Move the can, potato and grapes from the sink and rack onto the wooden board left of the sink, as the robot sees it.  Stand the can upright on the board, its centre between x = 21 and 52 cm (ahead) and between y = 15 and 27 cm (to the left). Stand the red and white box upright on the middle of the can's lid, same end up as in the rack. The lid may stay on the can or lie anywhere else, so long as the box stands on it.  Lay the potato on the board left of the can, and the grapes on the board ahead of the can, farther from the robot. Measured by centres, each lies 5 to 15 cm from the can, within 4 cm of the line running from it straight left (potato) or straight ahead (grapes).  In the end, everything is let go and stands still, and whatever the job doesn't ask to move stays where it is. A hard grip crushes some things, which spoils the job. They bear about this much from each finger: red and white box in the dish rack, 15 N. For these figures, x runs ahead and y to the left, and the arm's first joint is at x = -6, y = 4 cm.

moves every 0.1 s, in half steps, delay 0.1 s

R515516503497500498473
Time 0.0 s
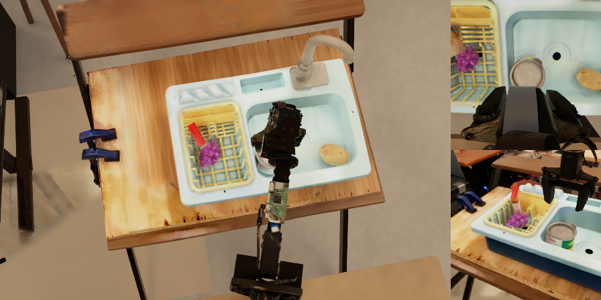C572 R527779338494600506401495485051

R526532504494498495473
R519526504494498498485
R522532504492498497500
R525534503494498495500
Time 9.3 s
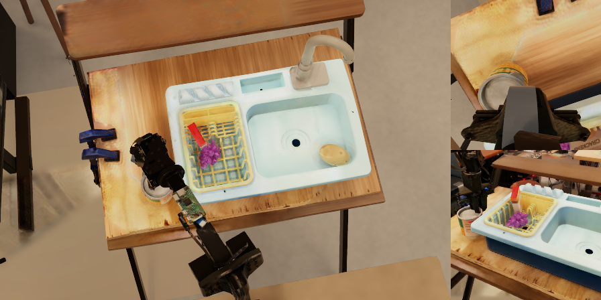C572 R469800331498600500477500403008

R495532494
R495526494
R494522495
R494520495
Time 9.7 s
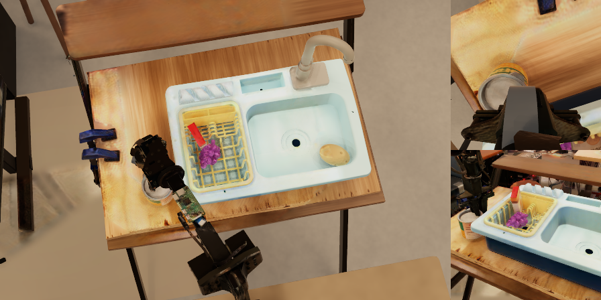C572 R469802331499600500477500403008

R495520494
R495520494
R496516495
R495508496
R497504498
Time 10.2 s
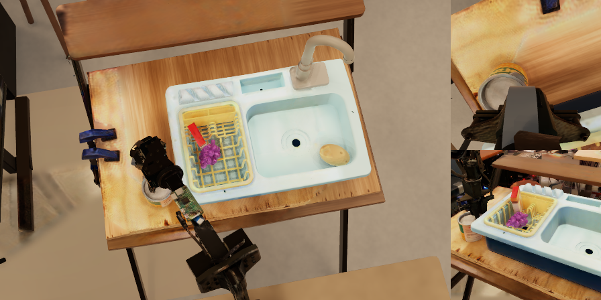C572 R469804331499600499478499402008

hold
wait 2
R500502500500500500515
R500502500500500500515
R500500500500500500511
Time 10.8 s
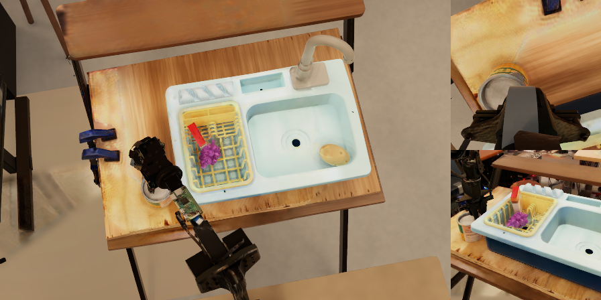C572 R468804331499600499478499402015

hold
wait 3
R500478500
R500456500
R507436500
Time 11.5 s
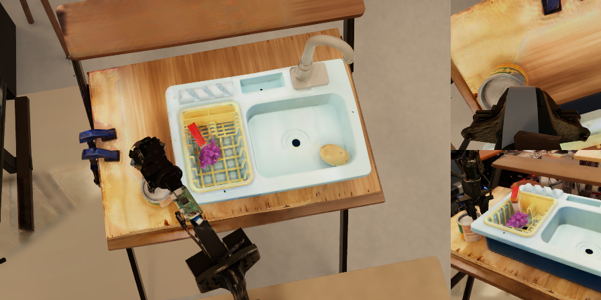C572 R469804330500600497478498402021

R510418507
R523414512506502505529
R537414514508502506529
R553422516504506505517
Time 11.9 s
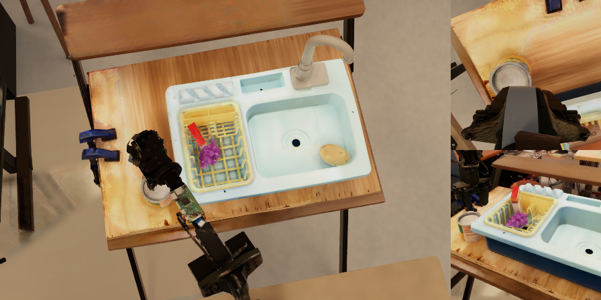C572 R470794329502600495482495402040

R566430518502512504500
R576444521502516504500
R581450521501514506500
R584456521501514506500
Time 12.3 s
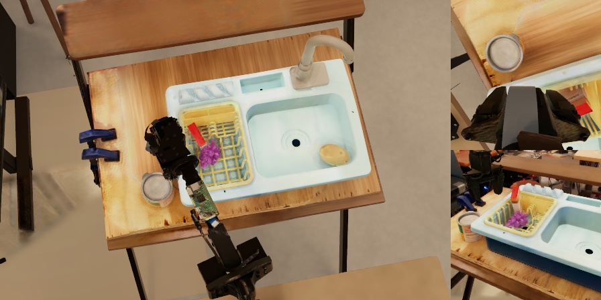C572 R480786332502600493480493402050

R586462521501514506500
R588468519501512506500
R587472516502512504500
R587474516502514504500
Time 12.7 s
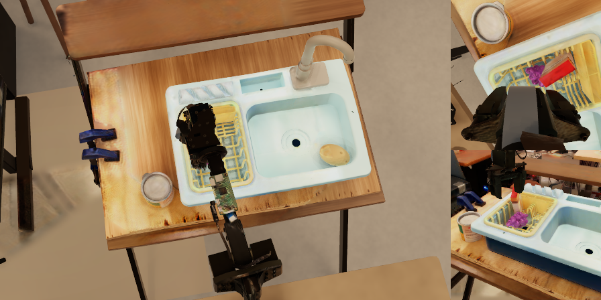C572 R494782336500599490476490403050

R587478516502514504500
R587480516502514504500
R588486515498514503500
R588488515498512503500
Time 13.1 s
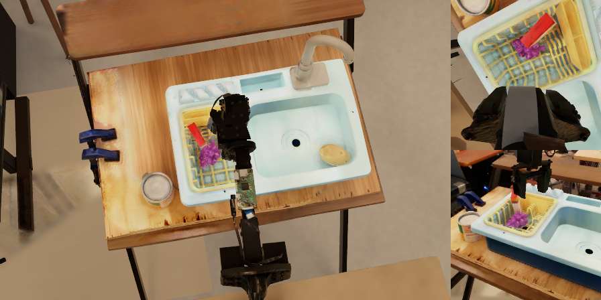C572 R508779338499600491472491404050

R588498515495512504500
R587500513495512504500
R587500513498512503500
R587502513498512503500
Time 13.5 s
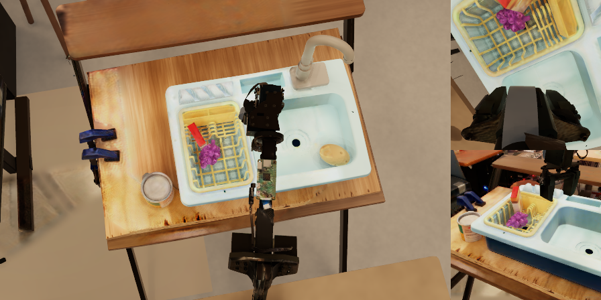C572 R522778342498599489470488405050

R588502512496512502500
R588508512495512504500
R586512511495512504500
R585518509495512504500
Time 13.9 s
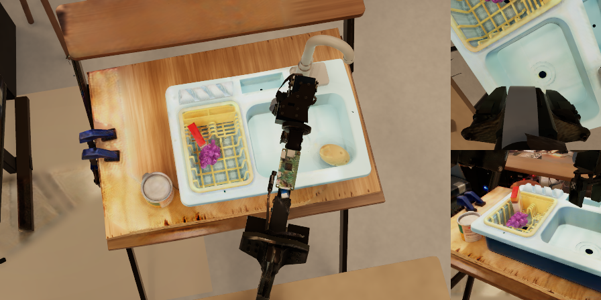C572 R536779345496599486466486407050

R577522506495512504500
R556518504496510502500
R543518502496508502500
R537518500499506502500
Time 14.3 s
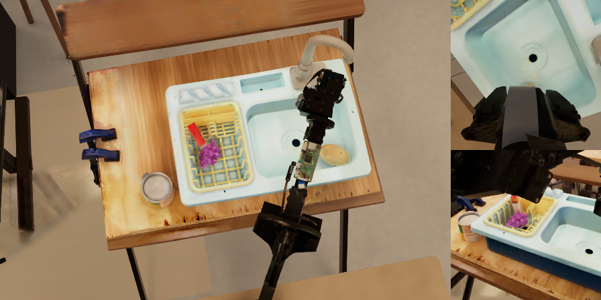C572 R547783347495599484462483409050

R533518499499506502500
R530514500499506502500
R527510500
R521510498
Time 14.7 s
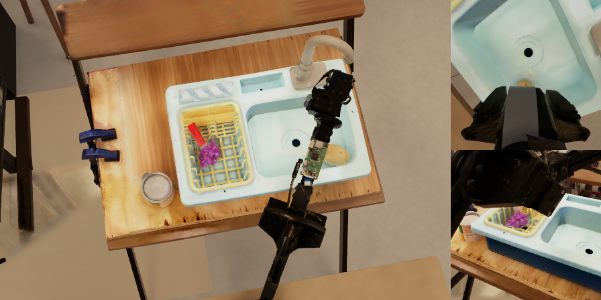C572 R551787348494598482461481410050

R517510497
R514510498
R514512498
R512510497
